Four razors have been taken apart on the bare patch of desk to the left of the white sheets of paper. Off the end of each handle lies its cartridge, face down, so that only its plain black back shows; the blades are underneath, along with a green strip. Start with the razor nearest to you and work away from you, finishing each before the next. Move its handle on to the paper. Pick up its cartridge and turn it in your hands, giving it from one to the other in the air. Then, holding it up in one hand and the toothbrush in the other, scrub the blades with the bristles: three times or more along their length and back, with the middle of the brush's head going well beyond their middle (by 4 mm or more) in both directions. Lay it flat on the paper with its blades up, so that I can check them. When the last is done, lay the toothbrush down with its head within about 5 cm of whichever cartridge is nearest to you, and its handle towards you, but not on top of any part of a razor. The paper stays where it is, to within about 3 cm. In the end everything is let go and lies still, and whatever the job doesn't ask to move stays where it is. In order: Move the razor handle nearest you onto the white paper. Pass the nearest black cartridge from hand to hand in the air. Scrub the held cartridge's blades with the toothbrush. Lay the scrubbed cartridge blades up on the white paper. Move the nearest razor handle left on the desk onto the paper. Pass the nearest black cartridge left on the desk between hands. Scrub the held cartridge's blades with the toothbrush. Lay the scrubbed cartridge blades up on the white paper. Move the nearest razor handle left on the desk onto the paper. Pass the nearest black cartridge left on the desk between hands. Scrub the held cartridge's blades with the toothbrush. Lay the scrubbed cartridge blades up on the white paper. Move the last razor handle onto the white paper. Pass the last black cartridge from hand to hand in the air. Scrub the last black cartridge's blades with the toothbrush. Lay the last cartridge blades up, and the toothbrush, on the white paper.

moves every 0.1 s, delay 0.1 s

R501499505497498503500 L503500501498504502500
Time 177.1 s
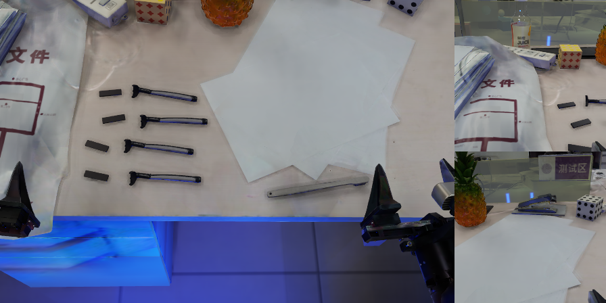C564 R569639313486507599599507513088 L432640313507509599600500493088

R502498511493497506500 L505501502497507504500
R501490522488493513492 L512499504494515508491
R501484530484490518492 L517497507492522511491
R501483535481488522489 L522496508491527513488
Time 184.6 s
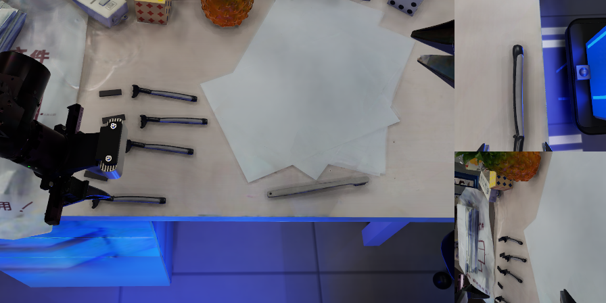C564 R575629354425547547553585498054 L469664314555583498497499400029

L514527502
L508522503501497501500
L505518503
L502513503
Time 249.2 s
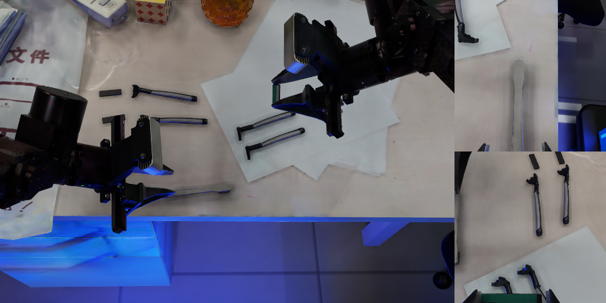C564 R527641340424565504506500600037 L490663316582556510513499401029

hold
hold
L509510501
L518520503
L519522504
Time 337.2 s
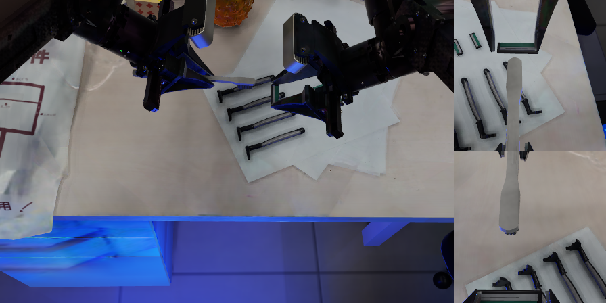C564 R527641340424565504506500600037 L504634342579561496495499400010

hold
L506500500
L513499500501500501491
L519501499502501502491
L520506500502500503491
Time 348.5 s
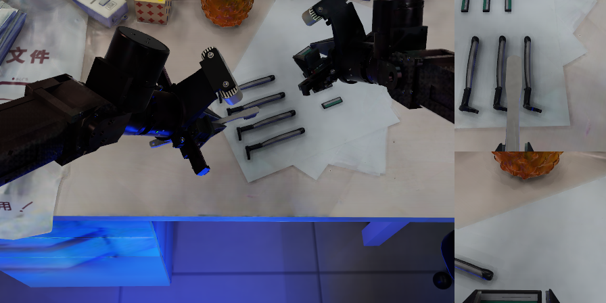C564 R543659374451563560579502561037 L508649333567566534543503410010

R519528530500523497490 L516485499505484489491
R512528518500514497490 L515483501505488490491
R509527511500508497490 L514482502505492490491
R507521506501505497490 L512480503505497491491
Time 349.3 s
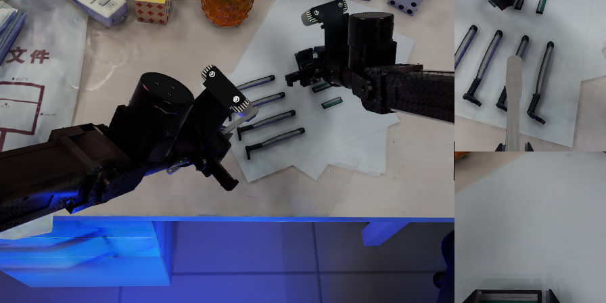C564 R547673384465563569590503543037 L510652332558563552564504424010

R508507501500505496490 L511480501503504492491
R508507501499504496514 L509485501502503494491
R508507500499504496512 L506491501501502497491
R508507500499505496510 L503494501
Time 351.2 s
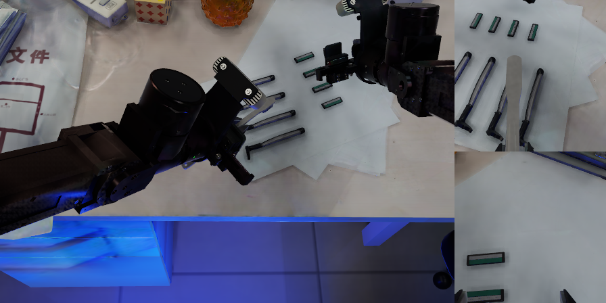C564 R561658376474564573594499534054 L517647333561557555566502425010

R539464473503501501500 L536515510499478499491
R538465473503501501500 L534514512500477499491
R538466473502501502500 L532515512500477500491
R538466473502501502500 L531516511499477501491
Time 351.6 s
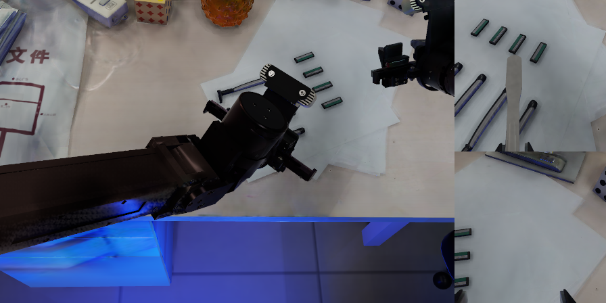C564 R578644366478561576596499528054 L532652337546557568582502443010

R537466473502500501500 L531517509499477501491
R537464473503500501500 L530518509499477501491
R528471479503500501500 L526519506499481502491
R519478484 L522519505499484502491
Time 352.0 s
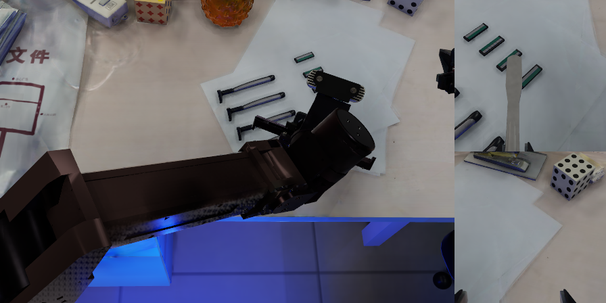C564 R595632356482559579597500523054 L547657341528557578594501466010

R506488492501497501500 L517520503499490502491
R499492498502497501500 L514521500500494503491
R497495501502498500500 L510517500500497503491
R496495501502498500500 L506513499501498503491
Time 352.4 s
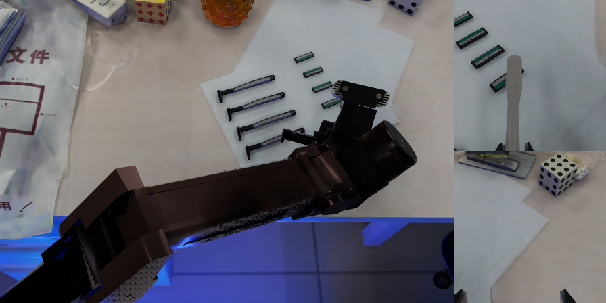C564 R599629353482559579598500522054 L555662342520558579597501475010

R497495501502498500500 L501507499501498502491
R497495501 L498504500501498502491
R498496501 L497502500
R498496501 L496502500
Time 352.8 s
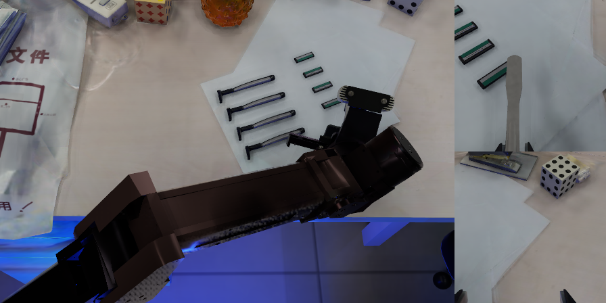C564 R598629353482559579597500523054 L558665342520558579597501475010

R499497501 L496503499501498502491
R500498501 L496503500501498502491
L497503499
L498503499
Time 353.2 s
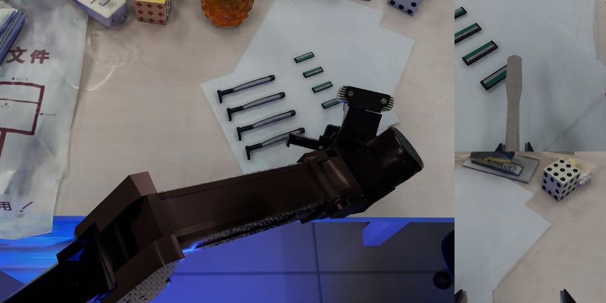C564 R598628353481558579597500523054 L557665342518557580597502476010

L499502499
hold
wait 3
L499508499498500501491
L499515498497500501491
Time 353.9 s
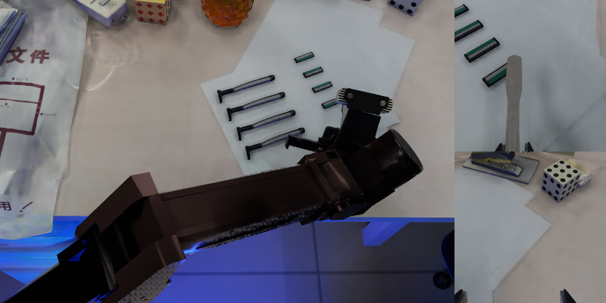C564 R598628353481558579597500524054 L557666342517558580597503477010

L499517498497500501491
L500514499
L501511499498501499491
L502508500
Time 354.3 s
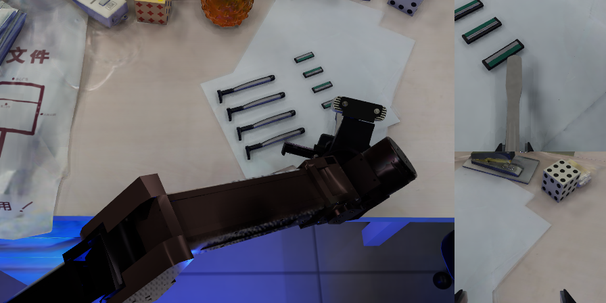C564 R598628353481558579597500524054 L556671341515560579597504478010

L502505500
L502504501
L502503501
L502502501
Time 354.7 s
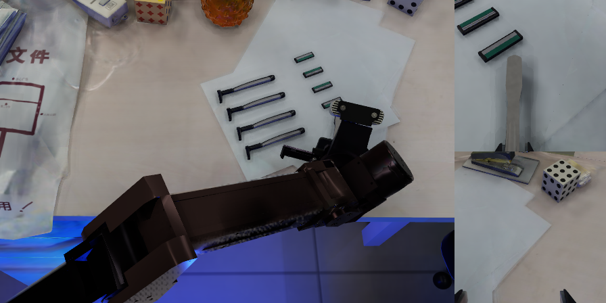C564 R598628353481558579597500524054 L556674341516560578597504477010

L502500500499501499516
L502500501499501499516
L502500501499501499512
hold
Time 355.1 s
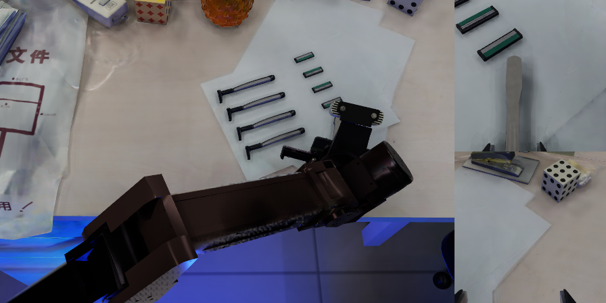C564 R598628353481558579597500524054 L556674341516560578597504477024

hold
hold
hold
hold
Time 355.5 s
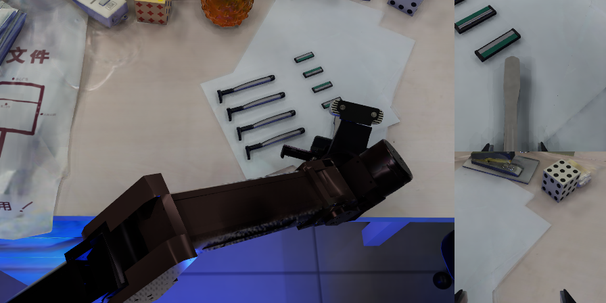C564 R598628353481558579597500524054 L556674341517561578597503477024

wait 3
L499494499
L499488499
L496477498500501500509
L493465497500501499509
L483461496500505499506
L473467496499509500500
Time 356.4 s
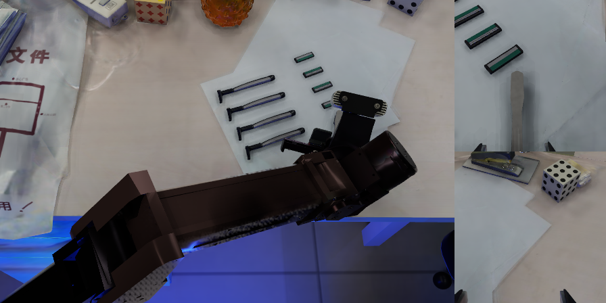C564 R598628353481558579597500524054 L555666340518561577597502475033

L469469496500512500500
L466468498500514499500
L466469497500515499500
L468470496500515498500
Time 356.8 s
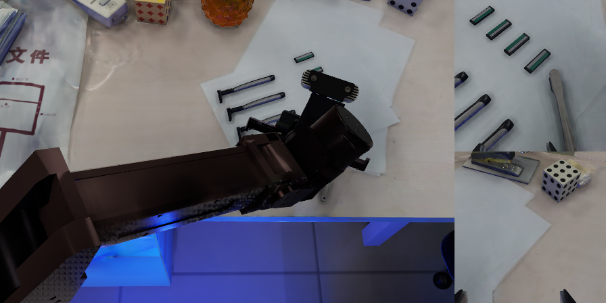C564 R598628353481558579597500524054 L541655339529563572592501462034

L477477496501512499500
L484483496501509499500
L493492496500506500500
L497496498
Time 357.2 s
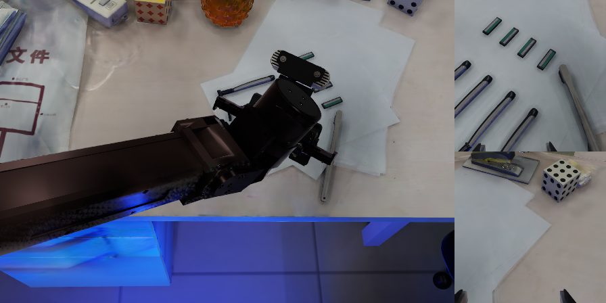C564 R598628353481558579597500524054 L532647338539562568587500451034

L500499498
L500498498
L499498498
L499498498
hold
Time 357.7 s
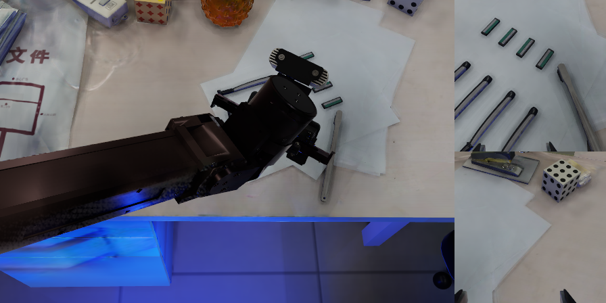C564 R598628353481558579597500524054 L532647338540562567586500449034

hold
hold
hold
hold
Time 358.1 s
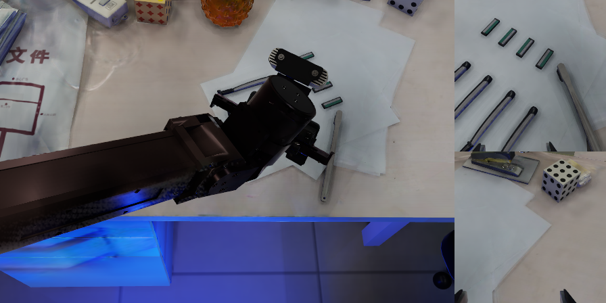C564 R598628353481558579597500524054 L532647338540562567586500449034

hold
hold
hold
hold
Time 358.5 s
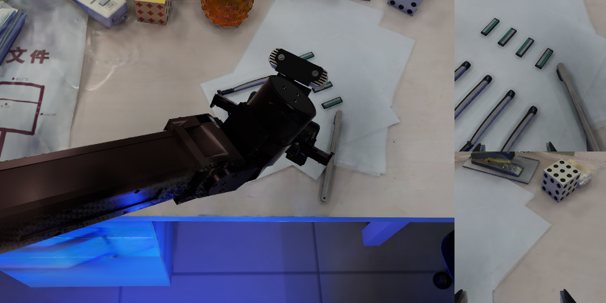C564 R598628353481558579597500524054 L532647337540562567586500449034

hold
hold
hold
hold
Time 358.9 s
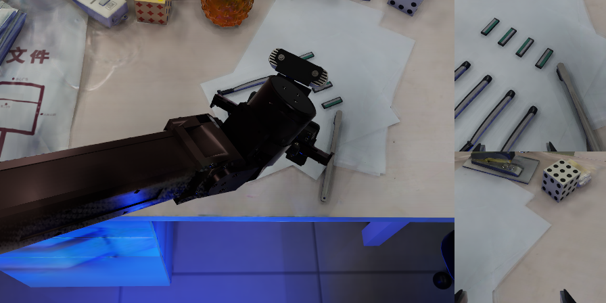C564 R598628353481558579597500524054 L532647337540562567586500449034

done
